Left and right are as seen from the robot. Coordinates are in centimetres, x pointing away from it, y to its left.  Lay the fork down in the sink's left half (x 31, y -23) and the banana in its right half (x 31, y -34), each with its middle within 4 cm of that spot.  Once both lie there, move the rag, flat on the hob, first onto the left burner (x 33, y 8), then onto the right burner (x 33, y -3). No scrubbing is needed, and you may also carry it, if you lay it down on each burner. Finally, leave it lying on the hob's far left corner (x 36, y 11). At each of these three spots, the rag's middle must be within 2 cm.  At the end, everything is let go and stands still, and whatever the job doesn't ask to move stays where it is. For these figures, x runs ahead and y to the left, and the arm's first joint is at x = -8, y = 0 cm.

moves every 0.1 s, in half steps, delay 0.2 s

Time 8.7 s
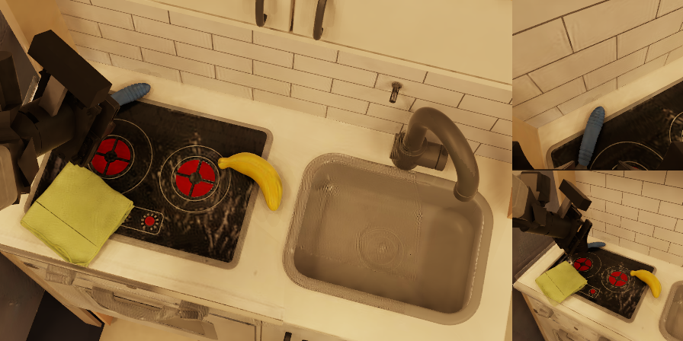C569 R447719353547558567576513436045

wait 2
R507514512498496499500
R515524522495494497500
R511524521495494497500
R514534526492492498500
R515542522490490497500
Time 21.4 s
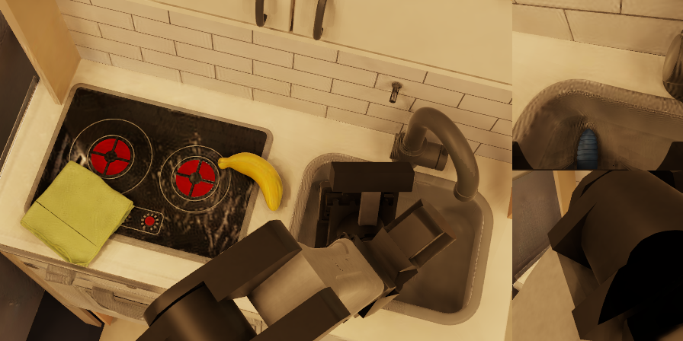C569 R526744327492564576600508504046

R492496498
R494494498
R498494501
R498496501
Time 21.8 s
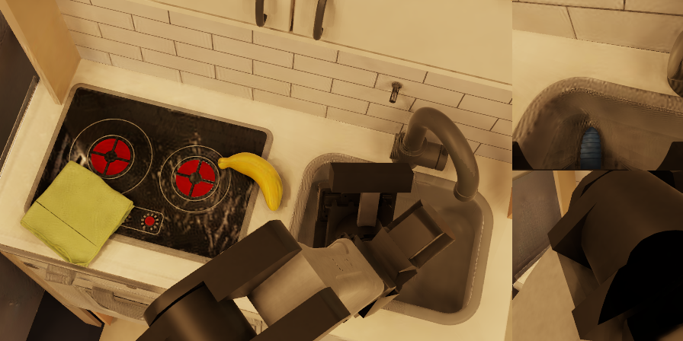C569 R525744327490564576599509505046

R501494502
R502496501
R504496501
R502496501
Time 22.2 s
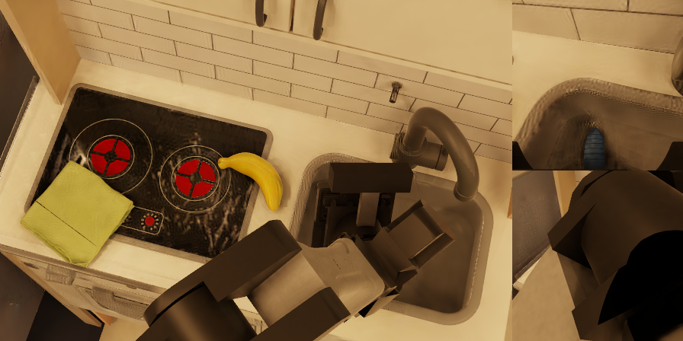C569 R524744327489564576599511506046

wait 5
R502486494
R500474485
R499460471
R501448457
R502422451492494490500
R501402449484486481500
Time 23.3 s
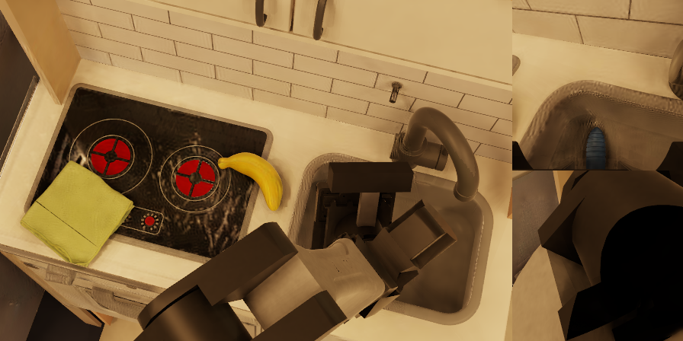C569 R524741326489563576599510506046

R486392457477480476500
R478394459471478470500
R458424470467478469500
R441450482464476470500
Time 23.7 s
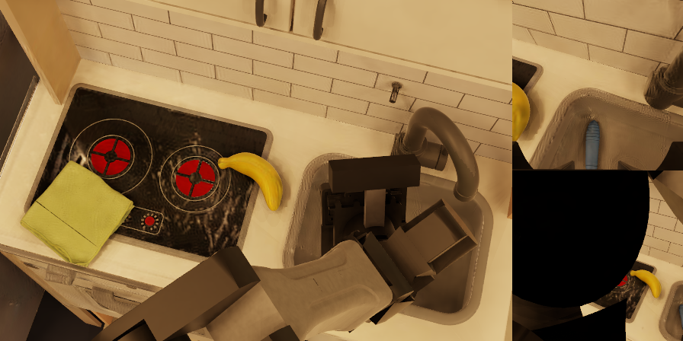C569 R526724320491567574599500512046

R420476496464478472500
R410496495465480474500
R429508488470488480500
R442510491473490478500
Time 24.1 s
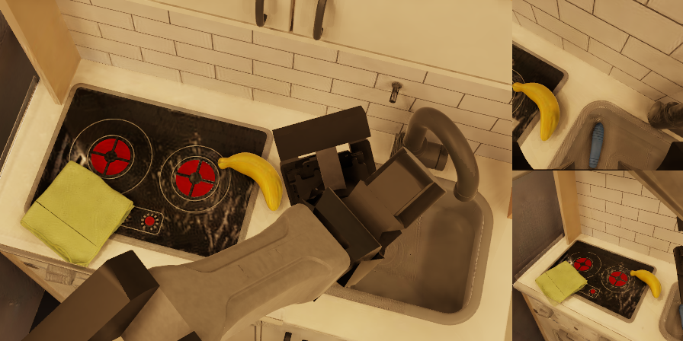C569 R518712322494576565595485527046

R454506494474492474500
R460504494477492476500
R467508502481494478500
R479514503484496483500
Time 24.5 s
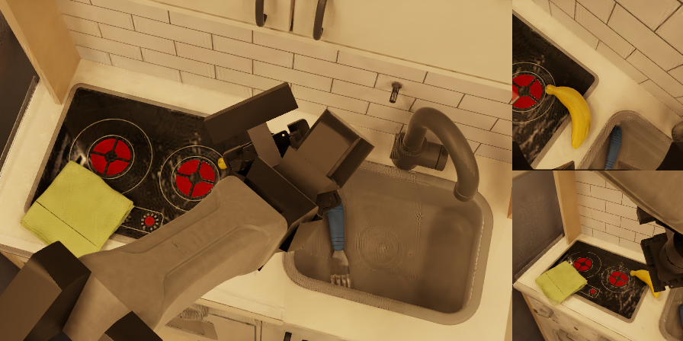C569 R507712324497583555590479537046

R487518501485498486500
R492520500487500488500
R493520502488500489500
R493522502488500491500
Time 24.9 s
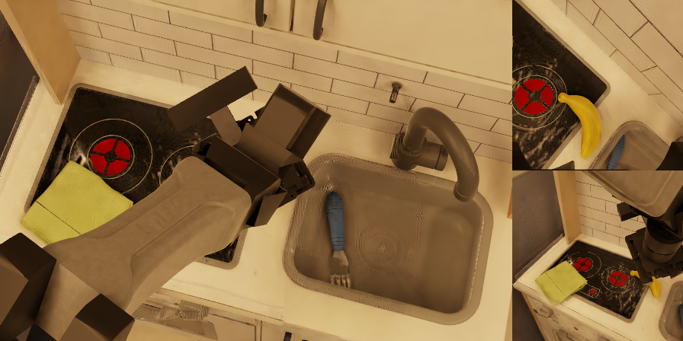C569 R503712326501586551586474543046

R493524504490500491500
R494526507490500491500
R496526507491500494500
R499526504493502494500
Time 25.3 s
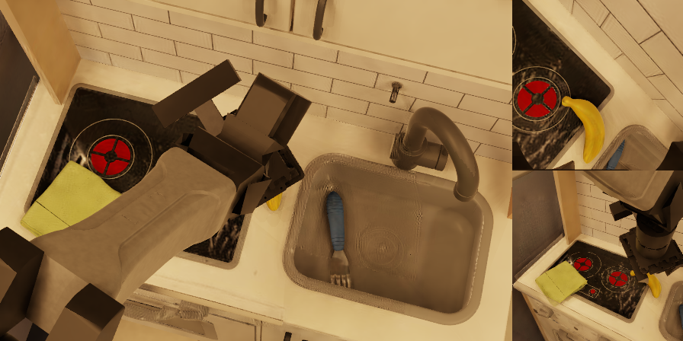C569 R501712327503588548584472546046

R504520501495502497500
R506516500495504497500
R506516500495504497500
R504518499495504497500
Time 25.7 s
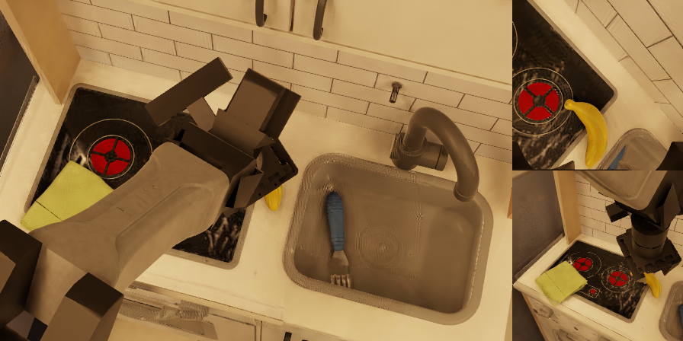C569 R500713328504588547583471548046

R504516501
R502514501
R501506502
R503500503
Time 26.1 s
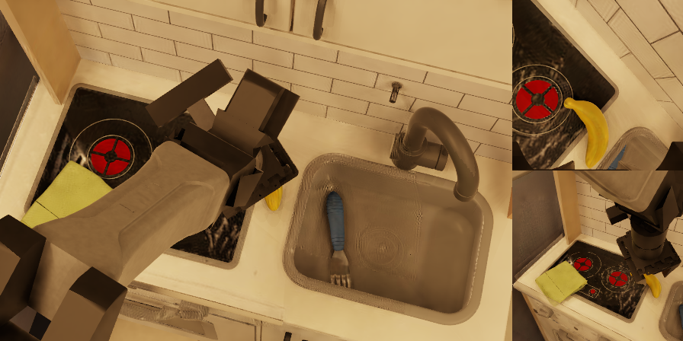C569 R500715328505589545583471548046

R503498503
hold
hold
hold
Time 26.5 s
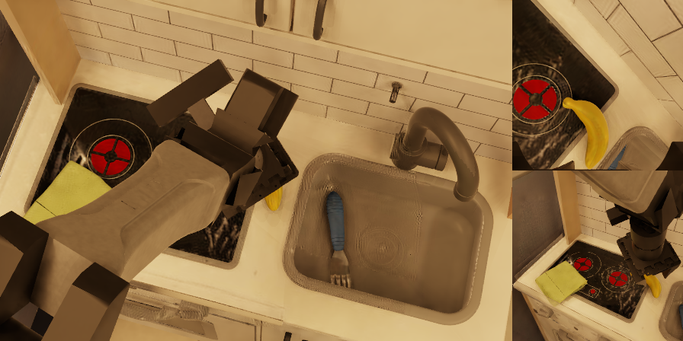C569 R500715328507589544583471547046

hold
R498514508499496502510
R500526515499494502510
R498524514501494502500
R496524515502492501500
R495518517504492501500
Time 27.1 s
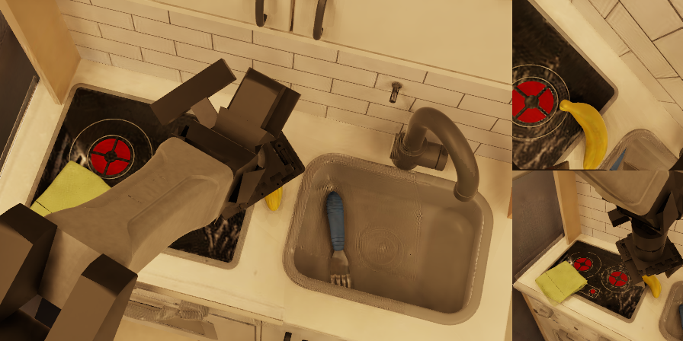C569 R501717329506590544583471547056

R495520519504490501500
R494514515502490501500
R494510515502490501500
R496508515504492501500
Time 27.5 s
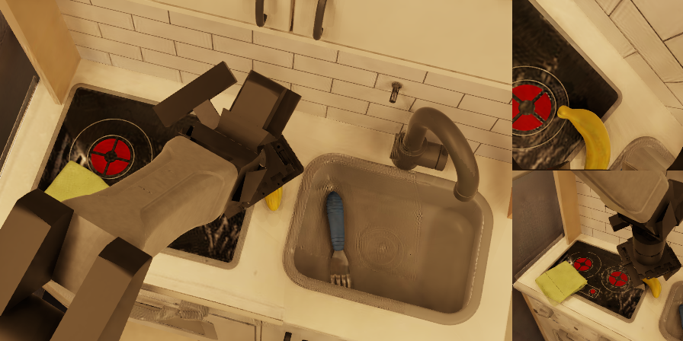C569 R501721330505590544583472548055

R497510518504492501500
R496514515502490501500
R494516515502490501500
R493508513502492501500
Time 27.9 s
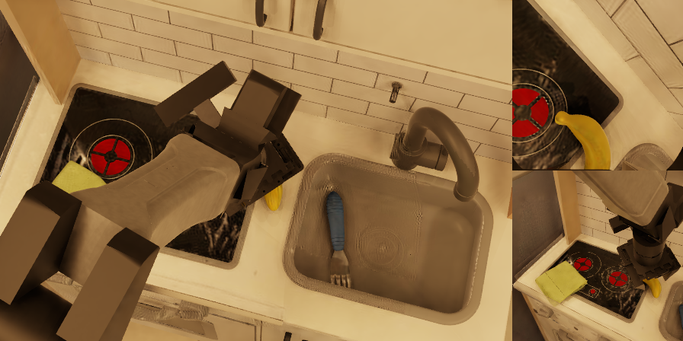C569 R501723332505590544582471549055

R494504509502492501500
R496498507502494501500
R497498505502494501500
R495500505501494502500
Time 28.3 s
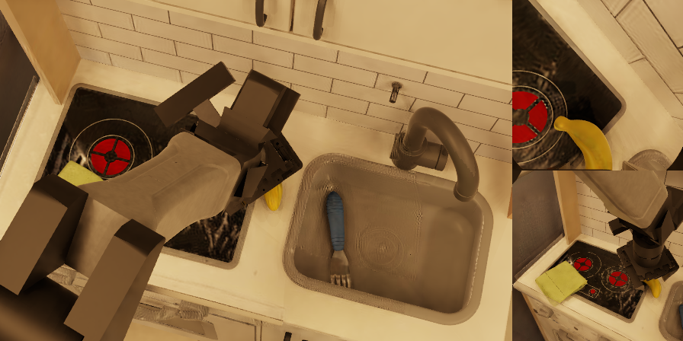C569 R501725333504590544581471550055

R495502503501494502500
R495502503
R496502501
hold
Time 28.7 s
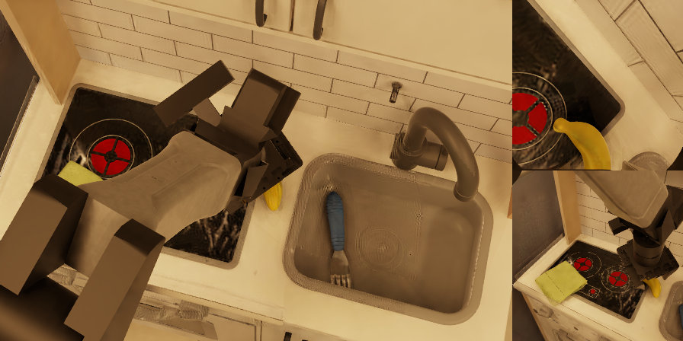C569 R501724333503589545581471552055

hold
hold
hold
R501500498500500500495
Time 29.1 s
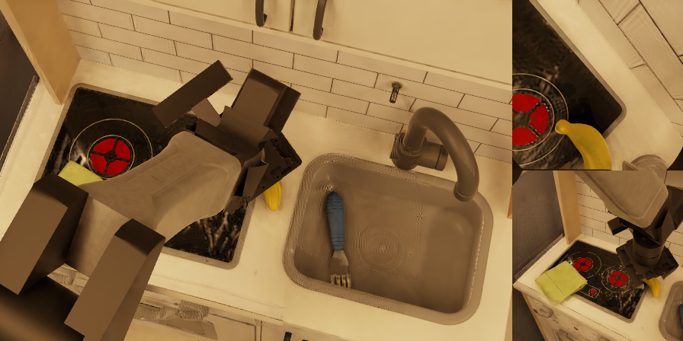C569 R500725334502589545580471552055

R501500498500500500495
R501500498500500500490
R501500498500500500490
R501500498500500500490
R501500498500502500490
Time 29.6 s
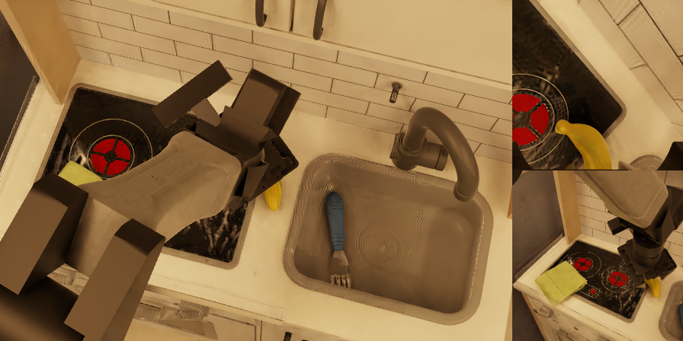C569 R500725334502589545580471553040

R501500498500502500490
R501502498500502500490
R501502498500502500495
R501502498500500500490
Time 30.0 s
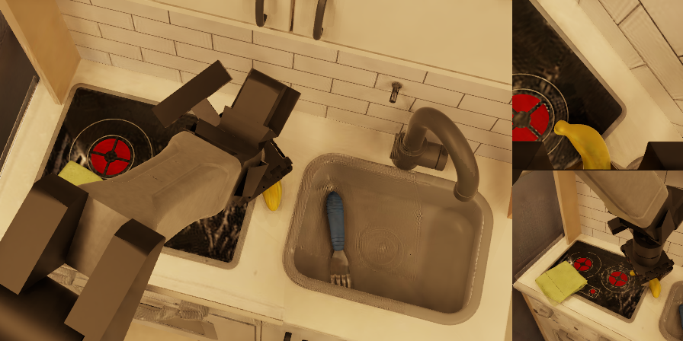C569 R500725334502589545580471553027

R499502498498500499490
R499502498498500499495
R499502496498500499490
R499502496498500499495
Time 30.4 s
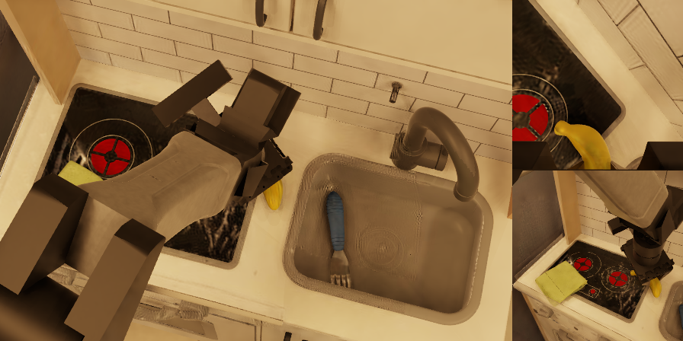C569 R500724334502589545580471553024

R499502496498500499495
R521466476500514494495
R543432455501528490505
R566430447502536486500
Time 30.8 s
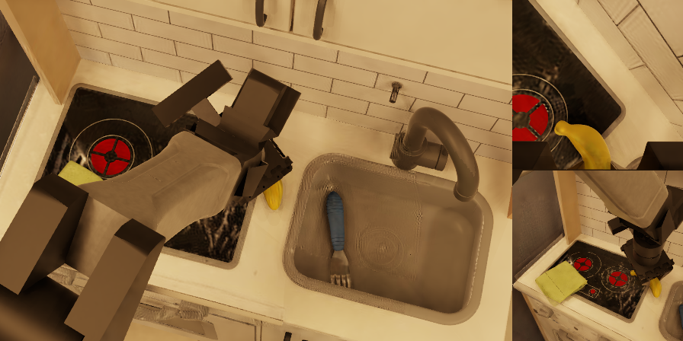C569 R500725334503589545580471553024

R586432448504540485500
R589452453502536484500
R586476454502532486500
R586482463502526486500
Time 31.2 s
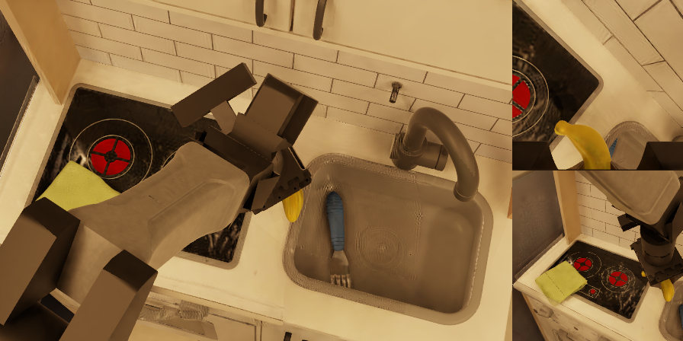C569 R509718327513589544585467541024

R593484467504524486500
R573486480505518489500
R579492483505518489500
R581496482504518486500
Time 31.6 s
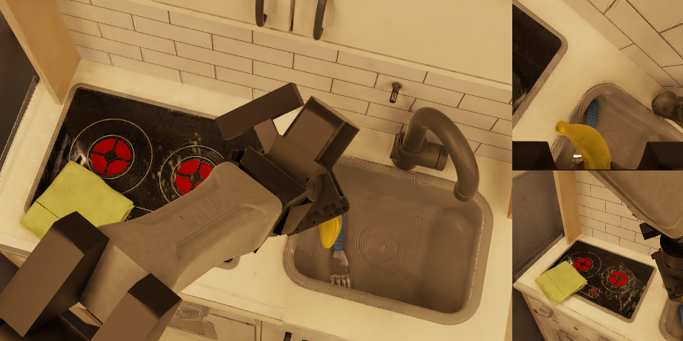C569 R520718319523588540588464529024

R592498479504522485500
R576494485504518486500
R576504485504520486500
R578514487504522485500
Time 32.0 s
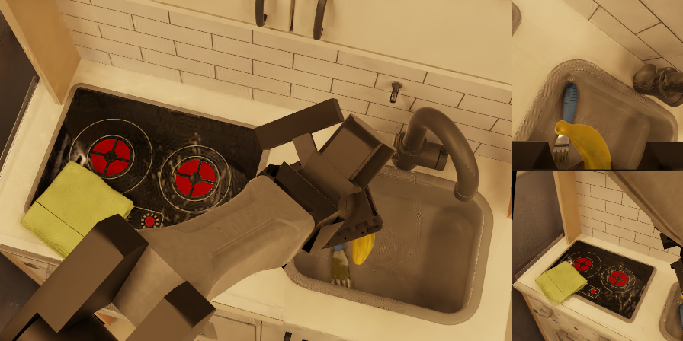C569 R530720315530588538589460521024

R580522486506524485500
R577538483506530483500
R572542486506530483500
R566538494507528481500
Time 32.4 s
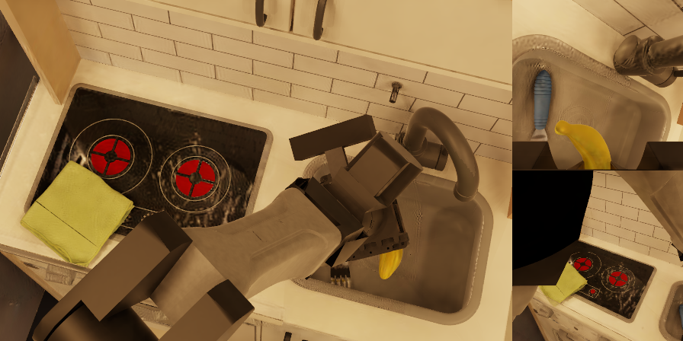C569 R539725311537586534589457512024

R551518503506520485500
R548508504508520484500
R546502506508518484500
R544506505508518486500
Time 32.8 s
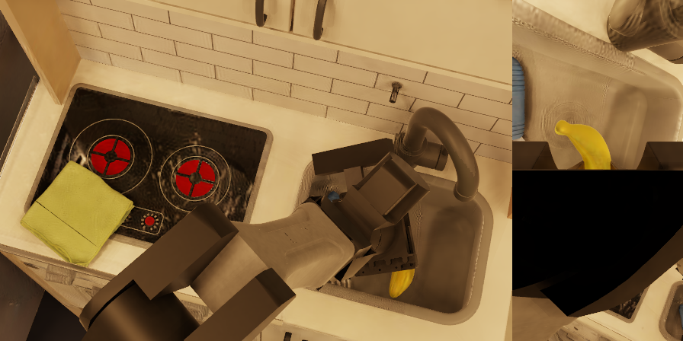C569 R544735308544585529588453503024

R537512501505516487500
R533510500505514489500
R531504500504514491500
R531502502506512491500
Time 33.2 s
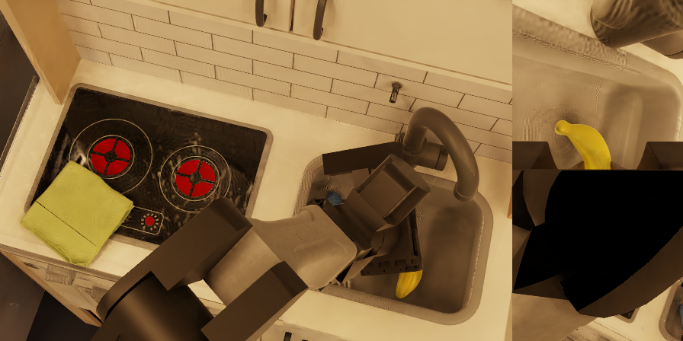C569 R547738309549583527586450498024

R531502502506512491500
R531502502506512491500
R527500501504510493500
R524496502504508493500
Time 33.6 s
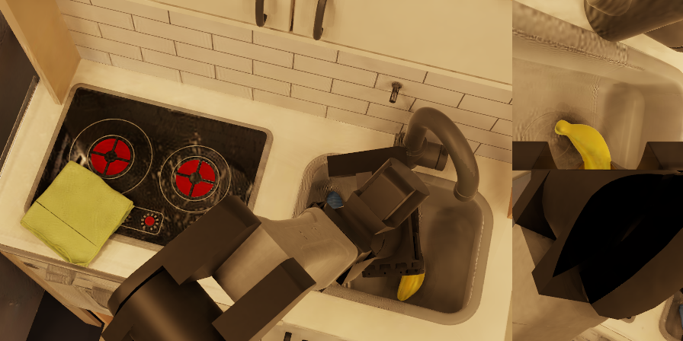C569 R548741308552582526585448494024

R522490504504506493500
R522490504503506495500
R520490503503506495500
R518492503503504495500
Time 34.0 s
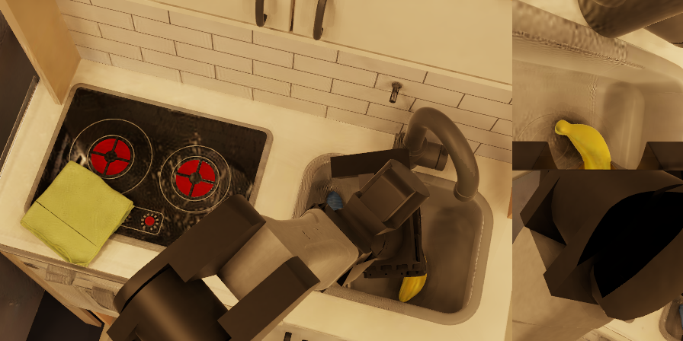C569 R549741308553581525584447492024

R515494500
R509496498
R506498500
hold
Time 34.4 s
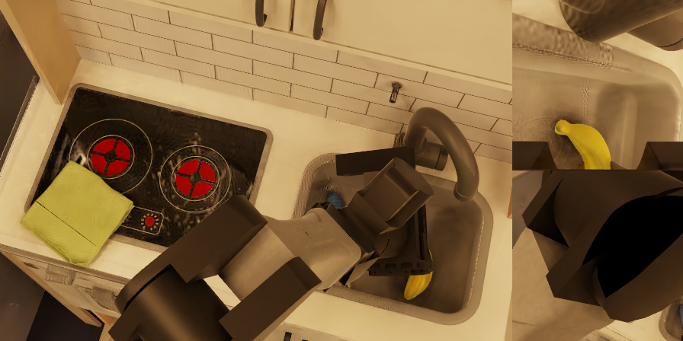C569 R551741309555580525583446490024

hold
hold
hold
hold
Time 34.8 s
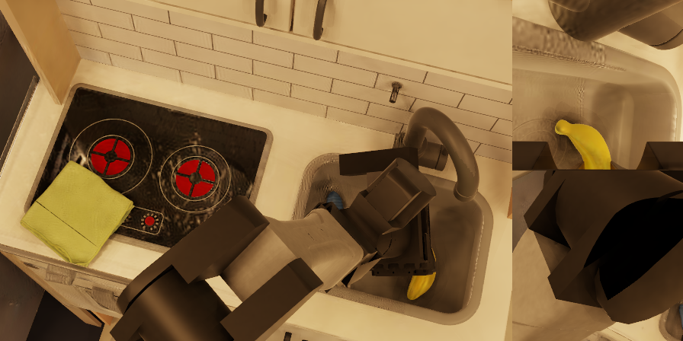C569 R552740309556579525583445490024

R498500499499500502532
R498500499499500502532
R498500499499500502521
hold
R496502499
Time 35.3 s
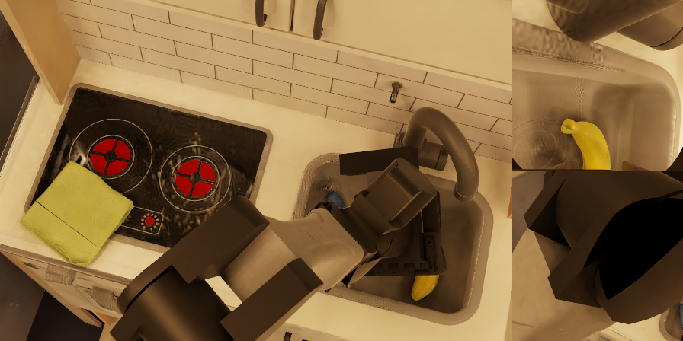C569 R552740309556579525583445490056

R496504499
R496502499
R496502499
R496504499
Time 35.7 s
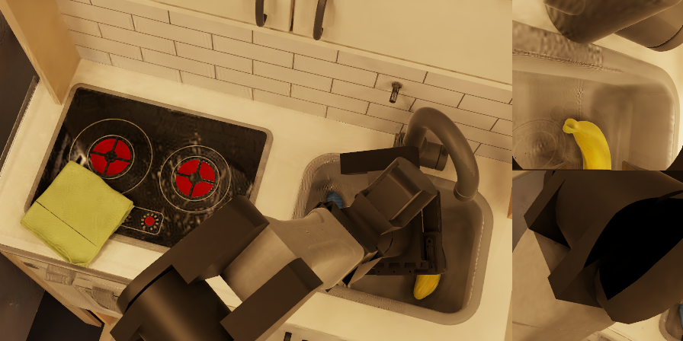C569 R552740309556579525583445489055

hold
hold
hold
R497486497
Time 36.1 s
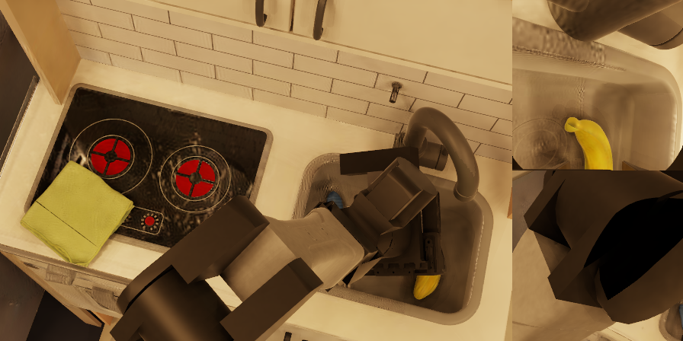C569 R552740308555580525583446490055

R495470495
R484450490
R474428487
R458388487510504501500
R446360494517508505500
R432374501521510507500
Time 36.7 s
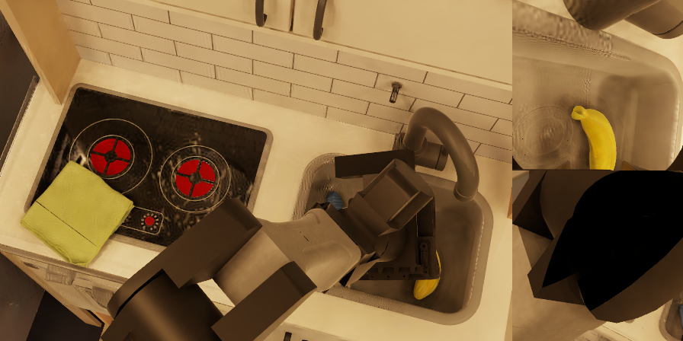C569 R549737306553582523585448490055

R417406507520510511500
R399448509517508515500
R415484501508504517500
R413494500508506517500
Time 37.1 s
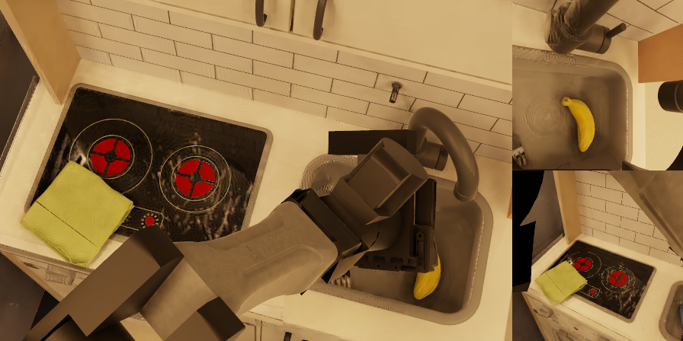C569 R542718306555579528584449480055

R414490504512508511500
R403480508514508510500
R422476513513506505500
R428474514514506504500
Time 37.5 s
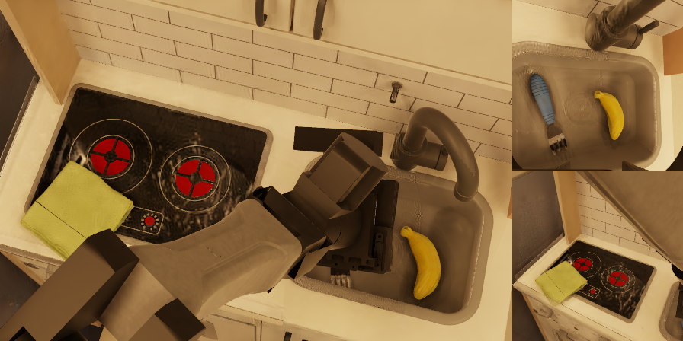C569 R529719307548583529587458476055

R427478510514510504500
R412480506513510505500
R428480506512508503500
R428480508512510503500
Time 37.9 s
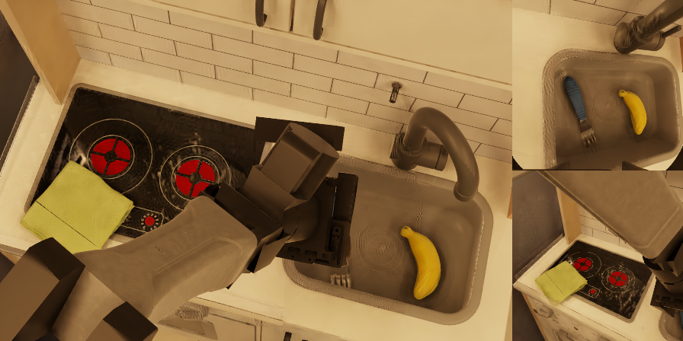C569 R516718309545583532589463472055

R426480506514512504500
R413482502513512505500
R427482502511510505500
R429484502511510505500
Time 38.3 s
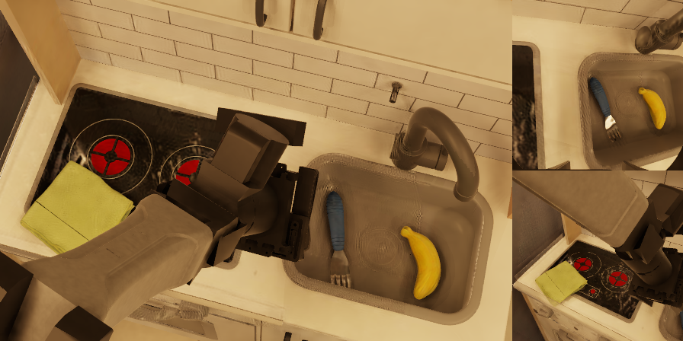C569 R504717312543583535589467468055

R427484502511512505500
R413486500513512505500
R428486500511510505500
R430486500511512505500
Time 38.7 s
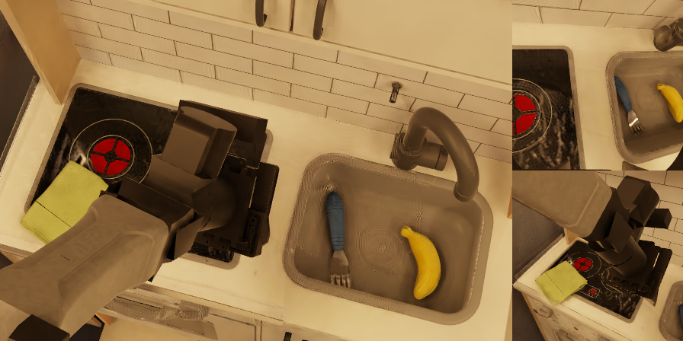C569 R492716314541583537589472464055

R430486500513514505500
R418488497513514507500
R431488496511510505500
R433488497511512505500
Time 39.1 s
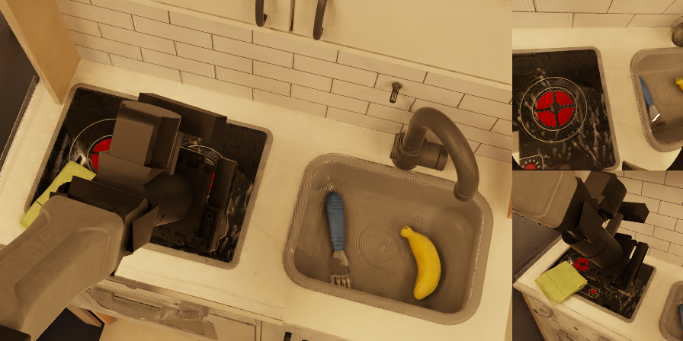C569 R480715316539583540589477460055

R433488497511514505500
R422488498513514507500
R435490495511510507500
R437490496513514507500
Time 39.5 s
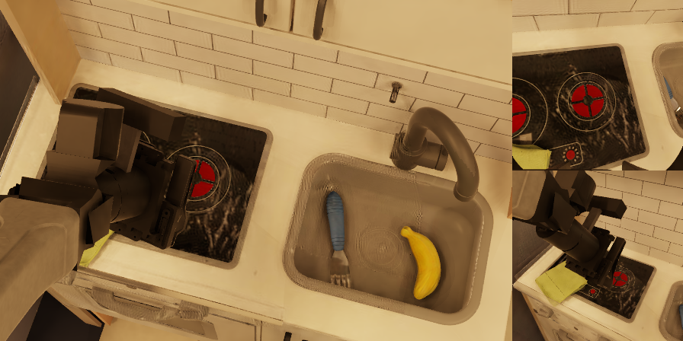C569 R468714318537582542588482457055

R433492495513516507500
R428492498514516508500
R439492496513512507500
R455500499513514507500
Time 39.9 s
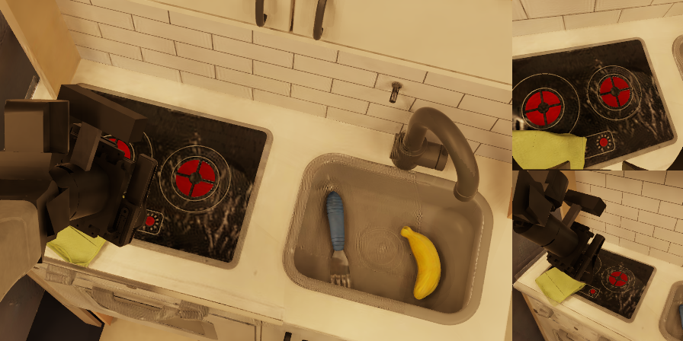C569 R456714319535582545587488453055

R468506498513514507500
R469512498511512505500
R469516500509508504500
R472514503510506503500
